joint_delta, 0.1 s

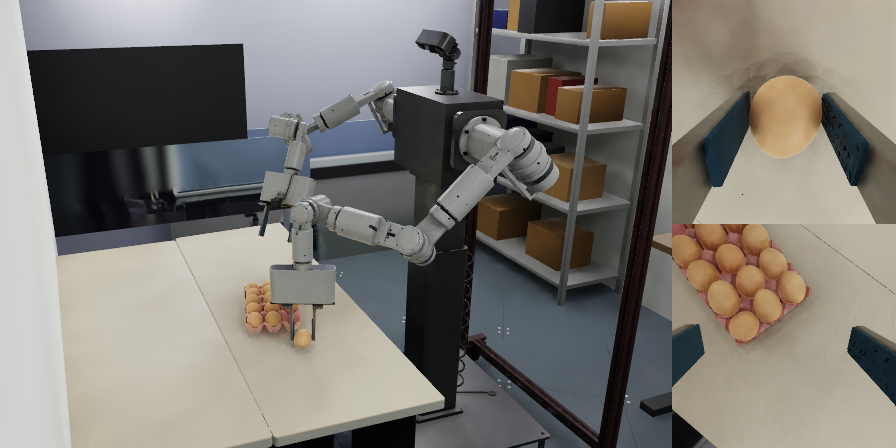R joints -27 81 36 -89 48 91 21, 488 -87 175, 36 31 -88, 64 -77 -1, 94. L joints -135 -93 145 -65 -29 98 62, 517 249 30, 4 8 -100, -93 36 -1, 44. Camera 954 1672 870, -33 -88 -34, -94 35 0

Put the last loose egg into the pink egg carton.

R496498499498502498498501 L500505489485496507498498
